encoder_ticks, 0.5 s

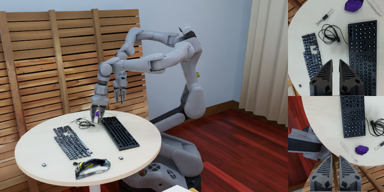R joints 30 -14 -106 -102 45 -65 46, 306 40 80, 6 3 -100, 96 25 7, 27. L joints -16 63 95 -102 -7 56 -64, 439 359 80, 21 8 -97, -93 -30 -22, 28. Base. Camera 201 1917 809, -4 -94 -34, -100 4 0
2394,1889,841,887,2563,1303,2568,27,1866,2770,3124,890,1966,2686,1320,28,0,0,2048

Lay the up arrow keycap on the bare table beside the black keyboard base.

2394,1889,842,887,2563,1303,2568,26,1866,2770,3124,890,1966,2686,1320,28,25,-1,2038
